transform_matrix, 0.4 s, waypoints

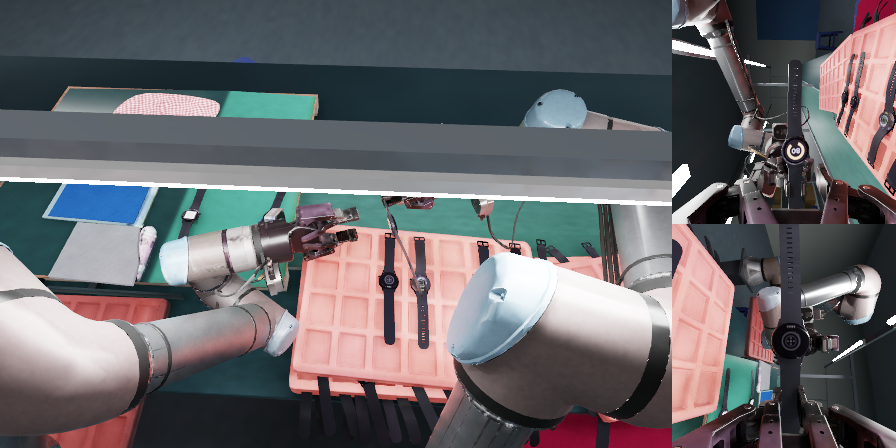R 571 -135 300, -27 95 -18, -2 18 98, 19. L 498 -71 310, 30 -96 0, 0 -1 -100, 60. Camera 118 -58 899, 54 3 -84, 5 -100 0
right matrix: -0.963 -0.018 -0.270 0.571 -0.269 0.184 0.946 -0.135 0.033 0.983 -0.182 0.300; gripper: 0.019
left matrix: -0.955 -0.004 0.296 0.498 -0.296 -0.005 -0.955 -0.071 0.005 -1.000 0.004 0.310; gripper: 0.060

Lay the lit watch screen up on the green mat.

right matrix: -0.956 0.006 -0.292 0.579 -0.292 0.003 0.956 -0.113 0.006 1.000 -0.001 0.310; gripper: 0.000
left matrix: -0.955 -0.004 0.297 0.498 -0.297 -0.005 -0.955 -0.071 0.005 -1.000 0.004 0.310
